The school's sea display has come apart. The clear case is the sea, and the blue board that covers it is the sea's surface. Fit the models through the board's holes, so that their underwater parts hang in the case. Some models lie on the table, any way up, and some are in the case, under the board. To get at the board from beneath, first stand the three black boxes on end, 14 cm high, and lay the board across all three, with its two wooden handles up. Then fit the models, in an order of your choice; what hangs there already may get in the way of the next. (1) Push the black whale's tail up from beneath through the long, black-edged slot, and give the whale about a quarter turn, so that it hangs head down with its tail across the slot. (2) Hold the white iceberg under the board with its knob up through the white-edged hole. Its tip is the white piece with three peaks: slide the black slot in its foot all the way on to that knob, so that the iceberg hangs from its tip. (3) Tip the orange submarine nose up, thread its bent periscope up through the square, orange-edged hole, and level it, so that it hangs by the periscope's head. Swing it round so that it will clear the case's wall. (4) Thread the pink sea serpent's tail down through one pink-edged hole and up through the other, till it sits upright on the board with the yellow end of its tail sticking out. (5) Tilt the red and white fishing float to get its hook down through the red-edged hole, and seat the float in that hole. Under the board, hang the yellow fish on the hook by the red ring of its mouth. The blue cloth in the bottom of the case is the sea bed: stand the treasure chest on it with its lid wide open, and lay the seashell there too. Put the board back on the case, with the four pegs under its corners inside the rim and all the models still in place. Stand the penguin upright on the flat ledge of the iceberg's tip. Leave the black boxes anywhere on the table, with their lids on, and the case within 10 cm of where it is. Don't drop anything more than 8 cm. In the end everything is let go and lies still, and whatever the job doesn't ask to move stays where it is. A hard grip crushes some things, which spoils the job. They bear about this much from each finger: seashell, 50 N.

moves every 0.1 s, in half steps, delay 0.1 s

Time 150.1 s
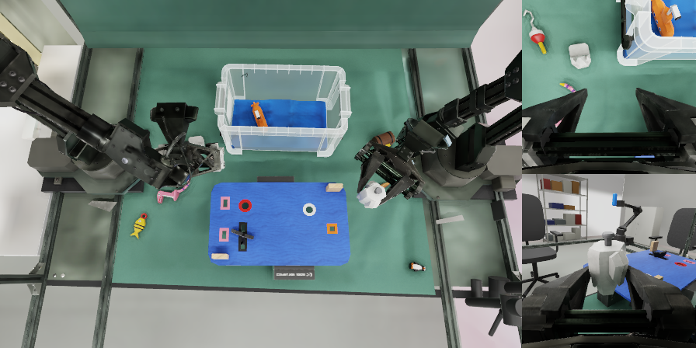C572 R553670284440482422421494562041 L458680319512582556599486499059

R512572442504476483490 L440568528512486508500
R509552456504482488490 L455550522509490507500
R510544464503486490490 L466558522511490511500
R511544468503486492490 L470566527514488514500
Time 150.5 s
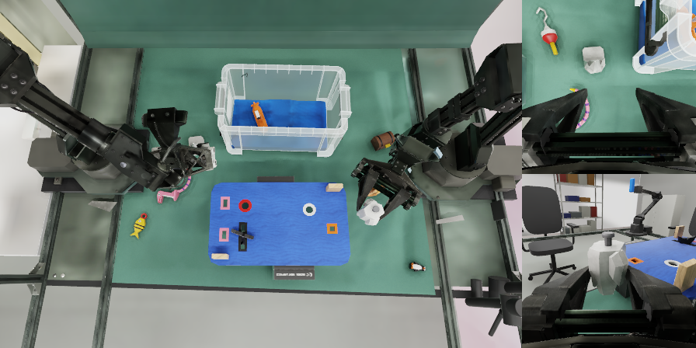C572 R555677278447487417416497554041 L453686321509581558599486504059

R513544467503486492490 L470572529517488515500
R513538472503488492490 L472564528515488516500
R512526480502492495490 L476544522511492513500
R506518489500494496490 L478540521510492513500
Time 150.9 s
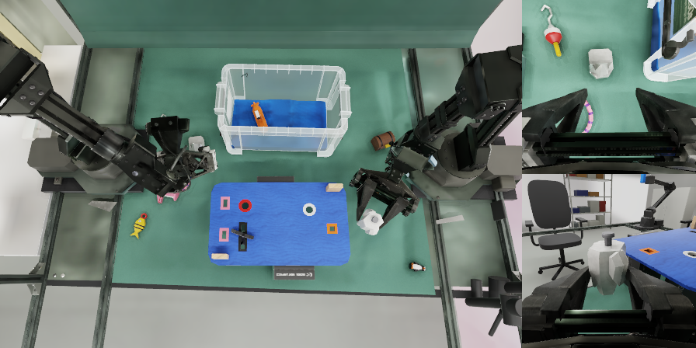C572 R556682274451490413413498549041 L452694323504578563599489508059

R505514496 L481538522510492513500
R506512498 L481538522510492513500
R506510498 L481536522510492513500
R504510499 L482534520510492513500
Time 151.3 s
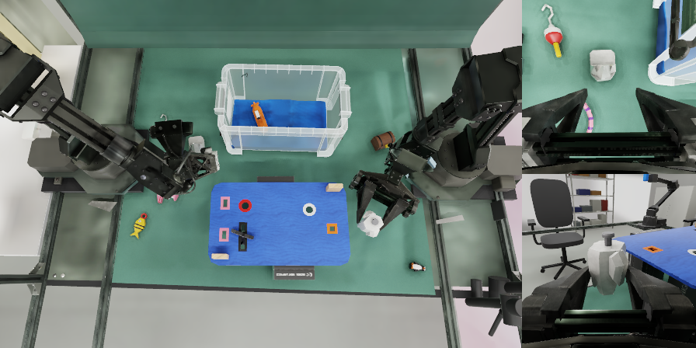C572 R557683273452490413412499548041 L451698325500576565599492510059

R504506499 L480534521510492513500
R502504499 L482530520509492512500
L484528519508492510500
L485522517505494509500
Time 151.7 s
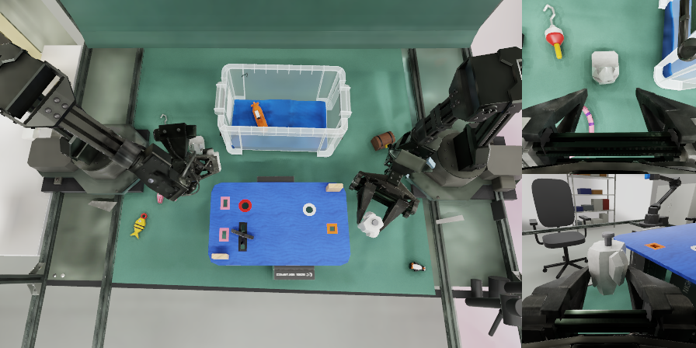C572 R557684273453490412412500548041 L451701326497574567599494511059

L484516515505494509500
L484514513505496507500
L485512512505496507500
L484512513505494507500
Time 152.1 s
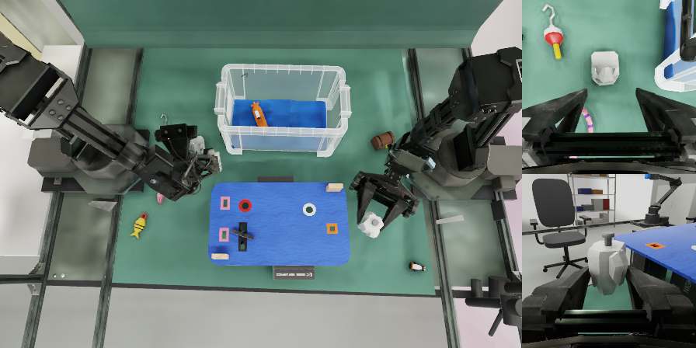C572 R557684273453490412412500548041 L451702326497574568599494511059

L483512511505494507500
L485510510503496507500
L488506509502498506500
L491504505
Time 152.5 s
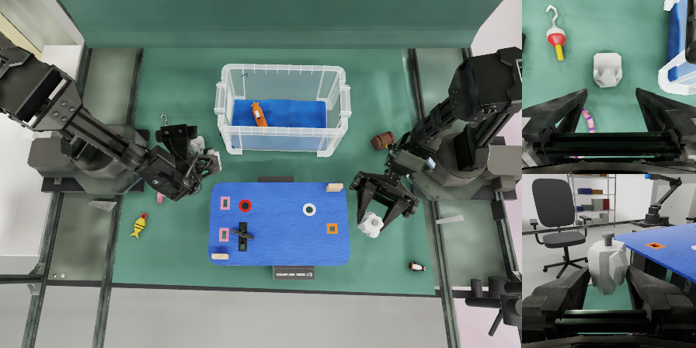C572 R557684273453490412412500548041 L450703327494573568599496513059

L494502502
hold
hold
hold
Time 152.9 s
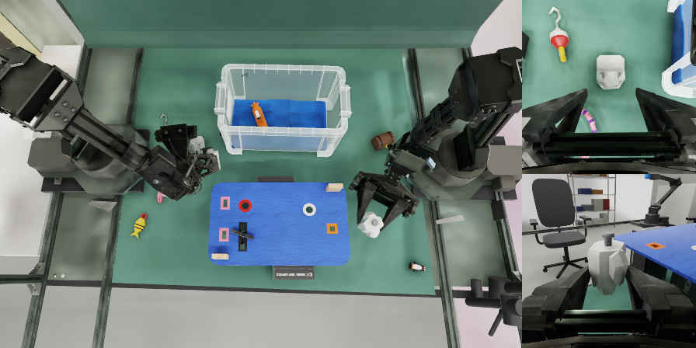C572 R557684273453490412412500548041 L449703328493572569599497513059

hold
L497518514501500502500
L494534528503500503500
L497528525
L497526525
L499524524
